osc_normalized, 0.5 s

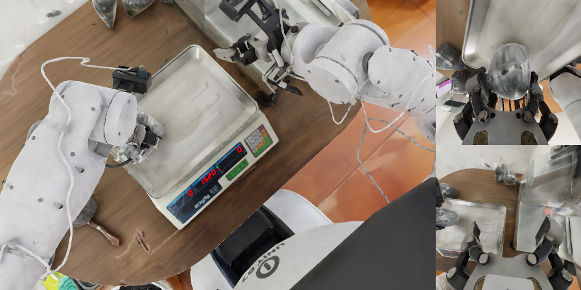R 457 -243 297, 82 12 -56, 17 -99 3, 120. L 446 38 181, 5 -4 -100, -80 -59 -1, 80. Camera 225 -1 875, 14 -12 -98, -65 -76 0

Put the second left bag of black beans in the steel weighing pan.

[0.000, 0.000, 0.000, 0.000, 0.000, 0.000, -1.00, 0.060, -0.114, -0.122, 0.001, -0.003, 0.002, 0.35]
